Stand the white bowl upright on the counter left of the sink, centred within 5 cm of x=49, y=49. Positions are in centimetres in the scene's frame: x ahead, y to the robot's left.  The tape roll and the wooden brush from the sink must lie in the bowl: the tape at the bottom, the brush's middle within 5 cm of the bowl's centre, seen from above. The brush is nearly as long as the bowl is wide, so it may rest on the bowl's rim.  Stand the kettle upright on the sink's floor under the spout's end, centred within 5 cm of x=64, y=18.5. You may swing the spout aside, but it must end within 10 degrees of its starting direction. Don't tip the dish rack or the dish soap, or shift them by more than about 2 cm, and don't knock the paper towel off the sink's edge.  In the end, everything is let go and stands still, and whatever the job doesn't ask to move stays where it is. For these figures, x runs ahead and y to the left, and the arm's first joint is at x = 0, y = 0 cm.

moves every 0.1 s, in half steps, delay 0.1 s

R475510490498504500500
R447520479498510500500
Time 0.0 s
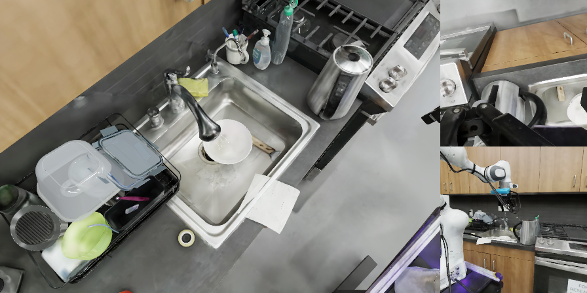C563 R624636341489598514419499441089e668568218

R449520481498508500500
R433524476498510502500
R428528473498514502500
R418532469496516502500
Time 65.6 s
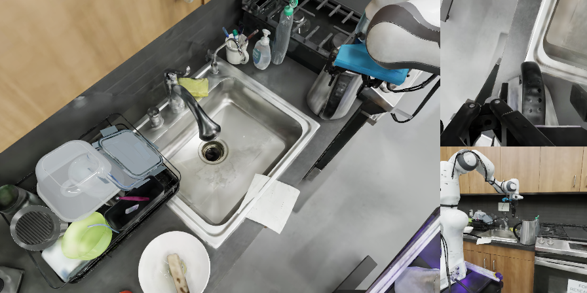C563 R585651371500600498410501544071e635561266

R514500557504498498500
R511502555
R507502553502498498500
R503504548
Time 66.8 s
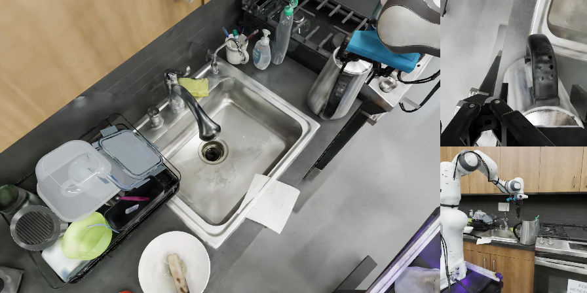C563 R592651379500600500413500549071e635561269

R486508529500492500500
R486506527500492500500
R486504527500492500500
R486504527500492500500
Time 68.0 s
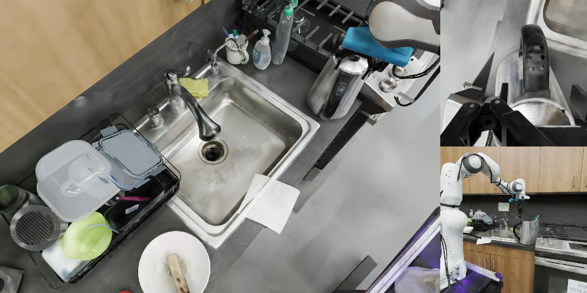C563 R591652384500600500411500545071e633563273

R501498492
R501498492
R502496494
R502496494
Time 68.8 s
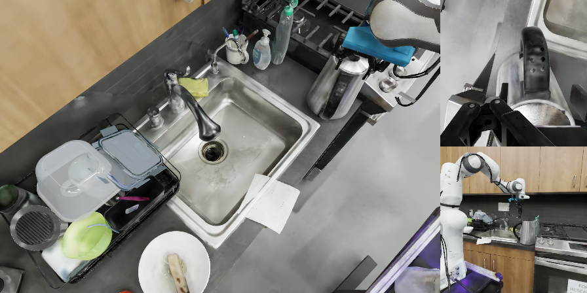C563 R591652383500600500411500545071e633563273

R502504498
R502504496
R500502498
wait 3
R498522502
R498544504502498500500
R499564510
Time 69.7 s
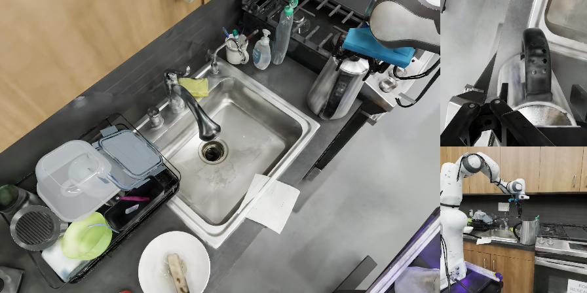C563 R591653383500600499411501545071e633563273

R499572514
R499564518
R501556522
R500548524
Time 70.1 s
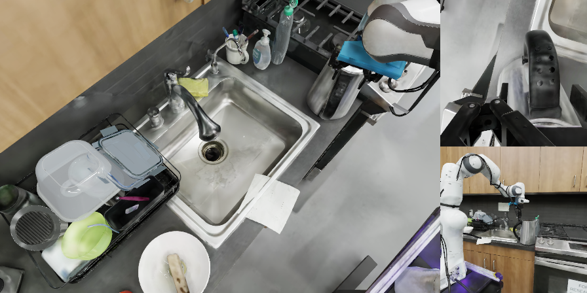C563 R591662382500600499411501545071e632563274

R500542524
R500534524
R499530522
R499526522
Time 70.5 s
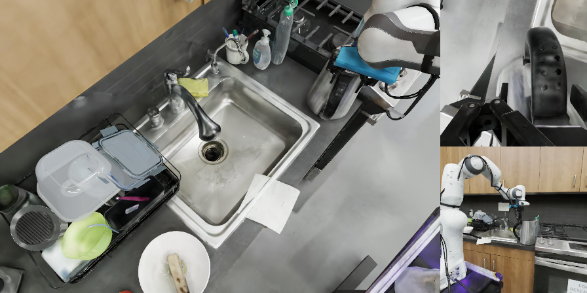C563 R592666383500600499411501545071e632564276

R499526522
R499526522
R499526522
R499524520
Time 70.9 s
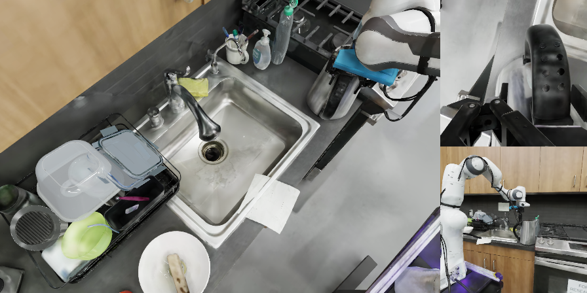C563 R592669384500600499411501545071e631565277

R499520520
R499516518
R497512518
R497510516
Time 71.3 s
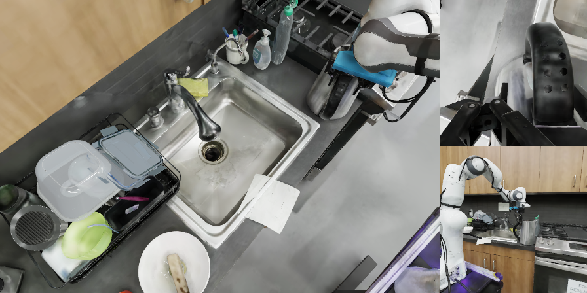C563 R592670385500600499411501545071e631565278

R497510516
R497510516
R497510514
R497506510
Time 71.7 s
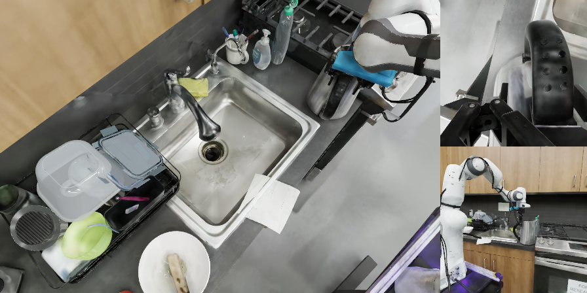C563 R592671386500600500411500545071e631565279

R497502508
R498498506
R498496506
R498496504
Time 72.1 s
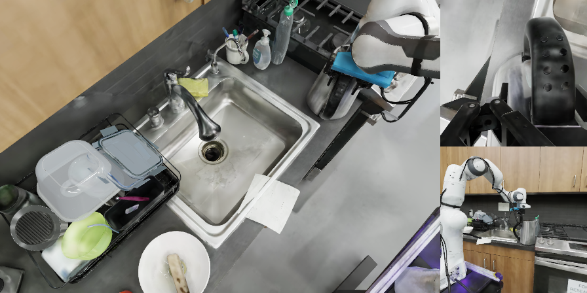C563 R592672386500600500411500545071e630566279

R498496502
hold
hold
hold
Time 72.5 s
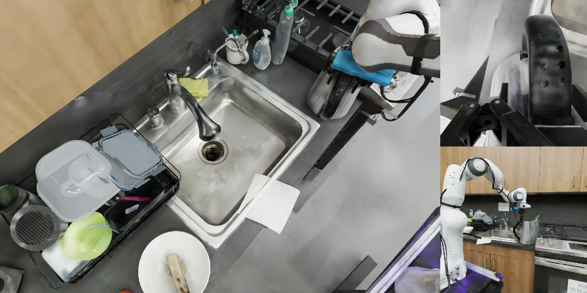C563 R592671387500600501410499545071e630566279

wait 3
R500500496498500500460
R500500498498500500460
R500500498500500500460
R502500500500500498460
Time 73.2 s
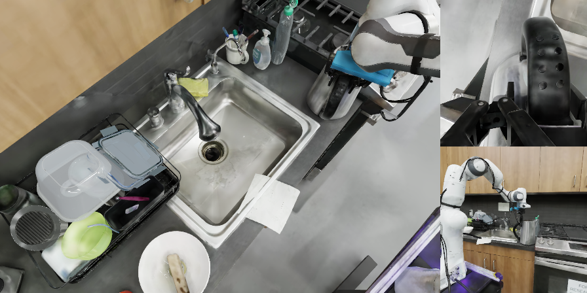C563 R591671386500600500410500544049e630566280

R504500502500500498460
R506500504502502498460
R506502504502502498461
R506500504502502498461
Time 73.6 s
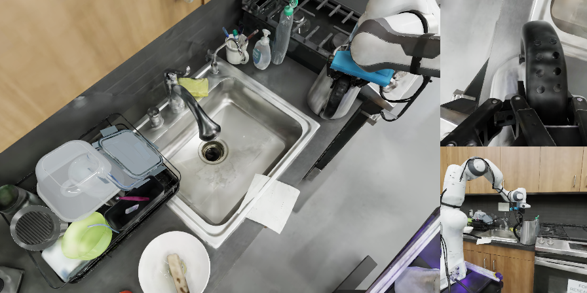C563 R591671386500600500410500544038e630566280

R506500504502502498461
R506502504
R506502504
R504502504
R504502502
R504496502
R502492502
R502482502
R502472502
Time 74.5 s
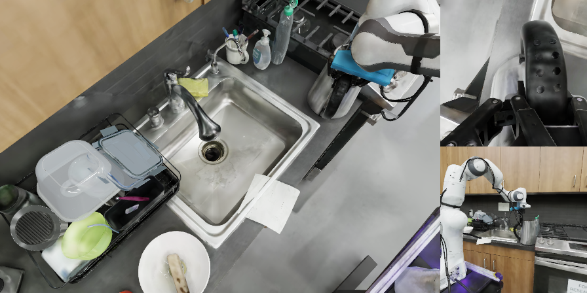C563 R592671387500600500411500545038e630566280

R500464500
R498456500
R496454498
R496452498
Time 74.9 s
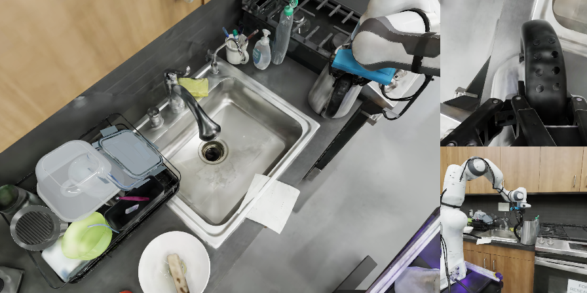C563 R593671387501600500411501545037e630566280

R494454498
R494456498
R492458497
R492458497
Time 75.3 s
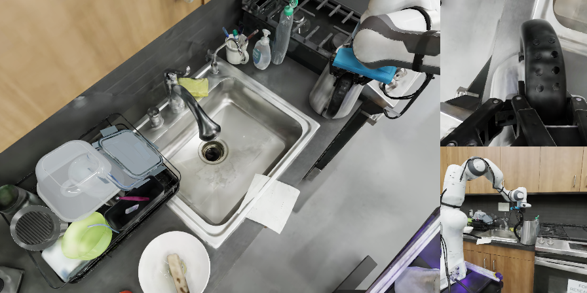C563 R593670387501600499411501545037e630566279

R492460499
R492464501
R494472500
R496484498
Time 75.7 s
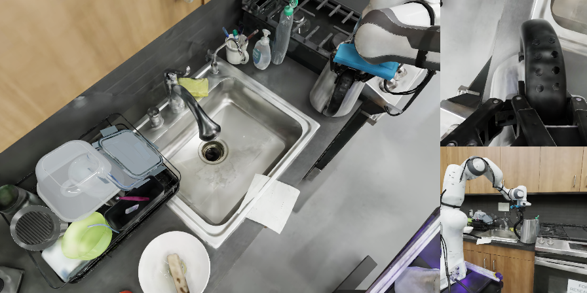C563 R592665387501600500411501545037e631565279

R498496496
R500504496
R500510498
R500510498
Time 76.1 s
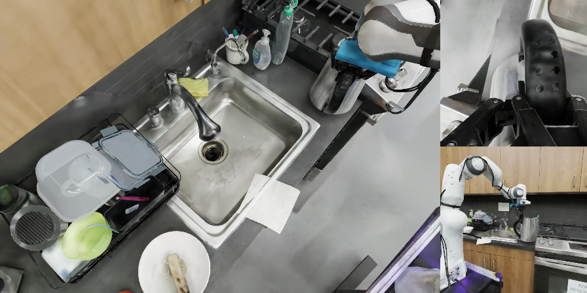C563 R592664387501600501411500545037e631565277

R502508498
R502508500
R500504502
R500502504
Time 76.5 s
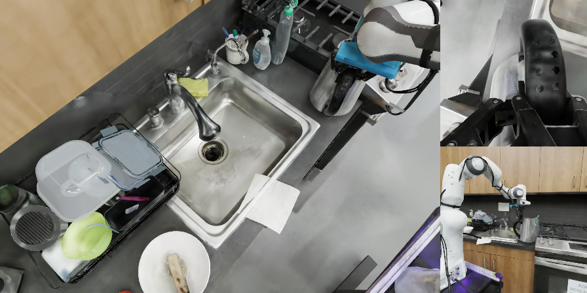C563 R592665386501600500411501545037e631565277

R500502506
R500500506
R494494504500494502490
R488488499500490502490
R476480492500482502490
R467472488500474502490
R453464481500462502490
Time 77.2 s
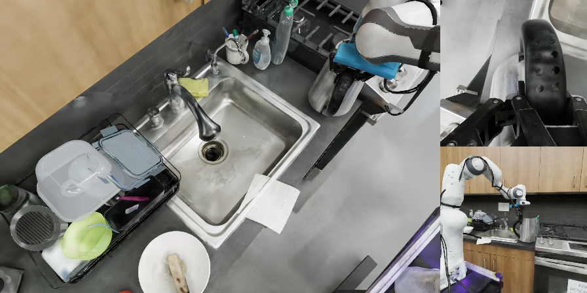C563 R590664385501600500409500541037e631565277

R444460474500454502490
R436462468500450502490
R432466462500446502490
R430472459498446502490
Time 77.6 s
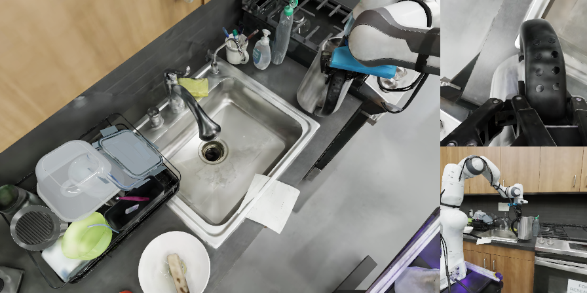C563 R582661383499600501403499523037e630564276

R432476460498444500490
R432480460498444500490
R432482462498444502490
R432484464498444502490
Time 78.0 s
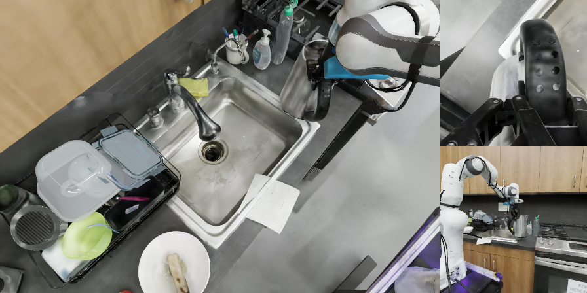C563 R570660376499600502400499494037e628564274

R432486466498444502490
R430488467498446502490
R428492467498446502490
R428500471498446502490
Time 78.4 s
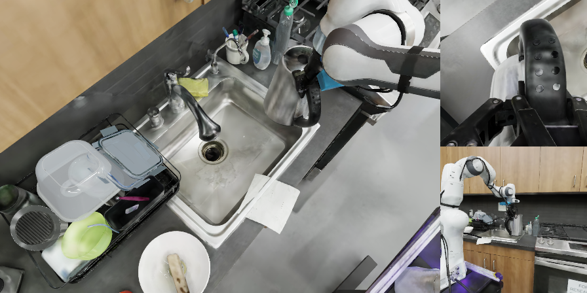C563 R560659370498600502405499469037e627564273

R427508475498444502490
R429522483500444502490
R430534492500444502490
R432548498500444504490
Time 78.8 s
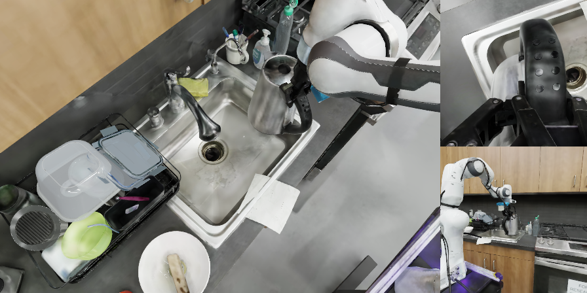C563 R551662365498600501416499446037e624565274

R434558504500444504490
R435568508500444504490
R435574508502446504490
R437578508502446504490
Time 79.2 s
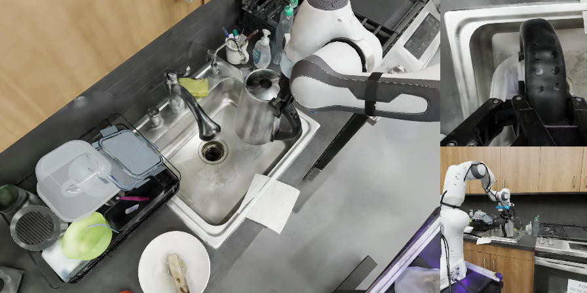C563 R543672363497600500433499426037e620567278

R437580506502446504490
R442580502500444504490
R444582498500444504490
R448578493500446504490
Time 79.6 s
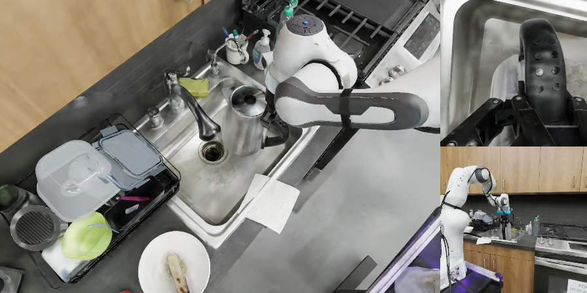C563 R537684362497600500455499411037e616571283

R451574489500446506490
R451560479500446506490
R452548471502446506490
R454530461502448504490
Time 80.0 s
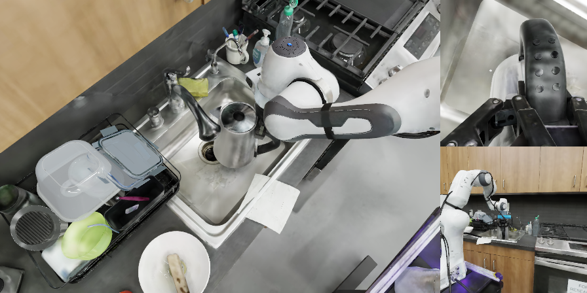C563 R532694359496600500476499403037e612575287

R457518453502450504490
R461508449500454504490
R467504448500456504490
R473504452500462504490
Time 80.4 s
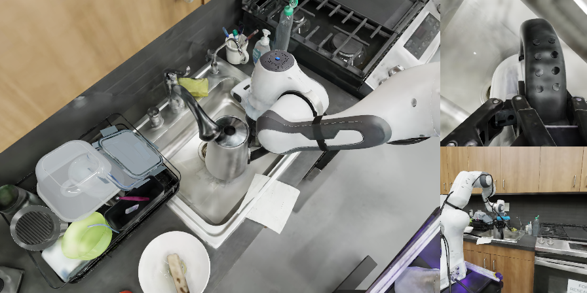C563 R525697352495600500502500400037e610576287

R477504454500466504490
R482504461500472504490
R486506465500474504490
R490508471500480504490
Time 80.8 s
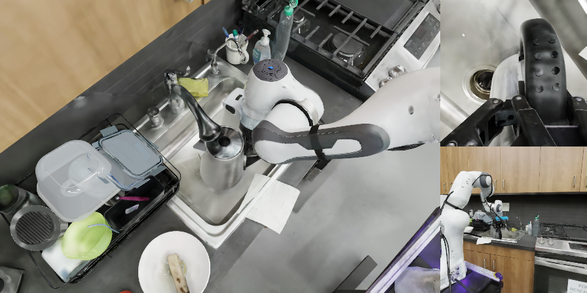C563 R521698347495600499516500401037e610576286

R494510476498484504490
R497512482498490504490
R499516488498492502490
R499516490498494502490
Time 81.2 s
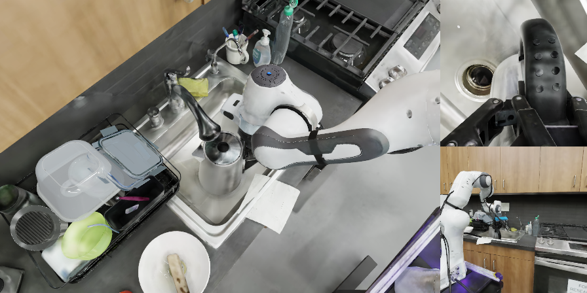C563 R521699345495600499520500402037e609576286

R497518492
R497516492
R495514492
R495512492
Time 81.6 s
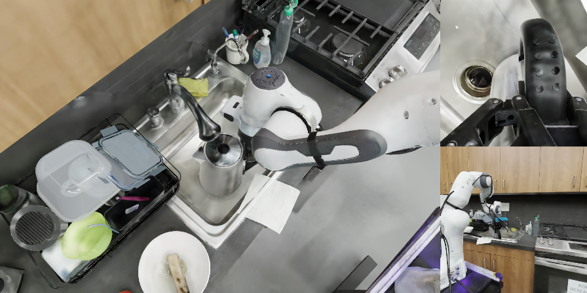C563 R521701345495600499521500402037e609577287

R496508494
R496506494
R496504494
R496504494
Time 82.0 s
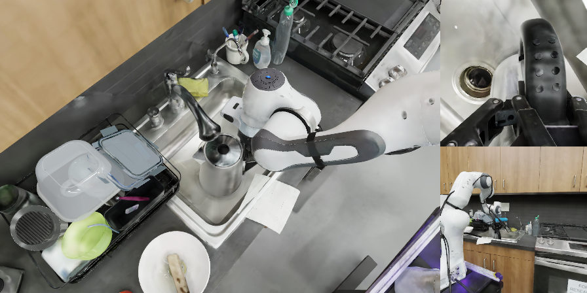C563 R521702345495600499521500402037e609577287

R497504492
R498504494
R498502494
hold
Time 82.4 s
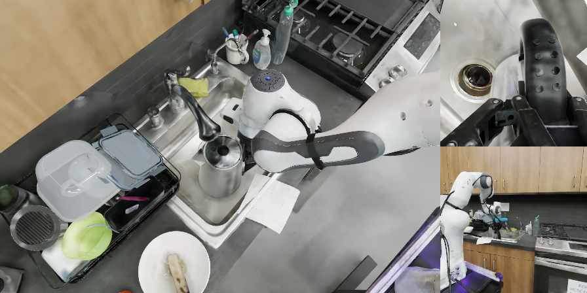C563 R521702344494600499523500403037e609577287

hold
hold
hold
hold
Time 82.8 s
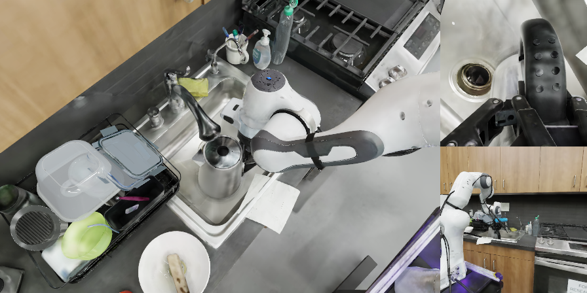C563 R521702344494600498523499403037e608577287

R500500500
R500502500
R500502500500500500528
R500502500500500500528
R500502500500500500528
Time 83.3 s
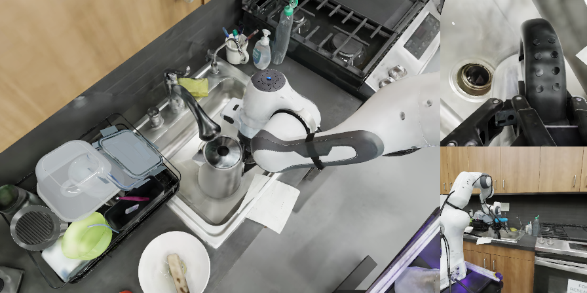C563 R520702345492600499522500403043e609577287

R506510494498500498521
R513524489496500496512
R515532487496500494500
R515530489496500494500
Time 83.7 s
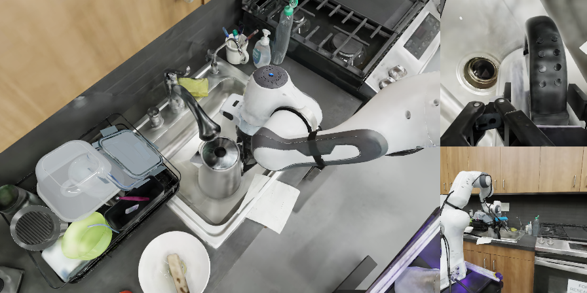C563 R519700345491600499522501403065e609576286

R510524495
R506514498
R504504502
R502498504
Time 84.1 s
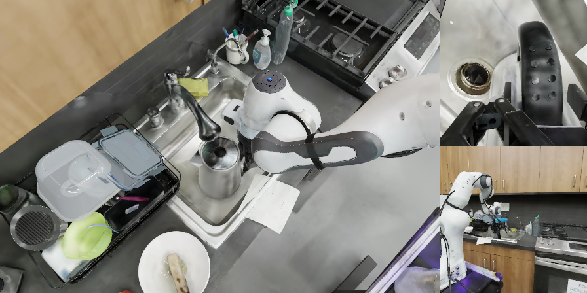C563 R521703344493600498522499403065e608577287

R500496504
R500496504
R504482504
R508468505
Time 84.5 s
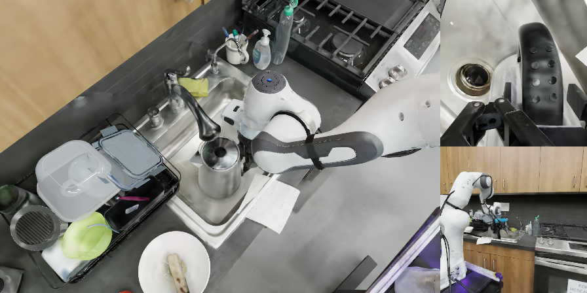C563 R521703344493600498523500403065e608577287

R516438507
R524414506
R534394502
R542384497
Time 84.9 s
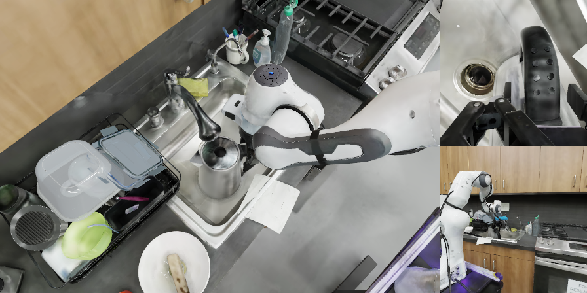C563 R523695346495600499522501402065e611574283

R559378484
R574378473
R587382463
R595386456
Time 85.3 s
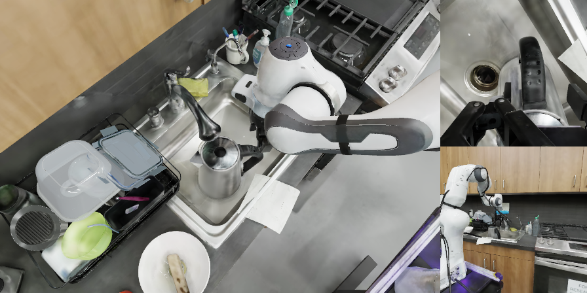C563 R529679346495600499521500402065e617568276

R587402455
R579416459
R562440466
R548460473
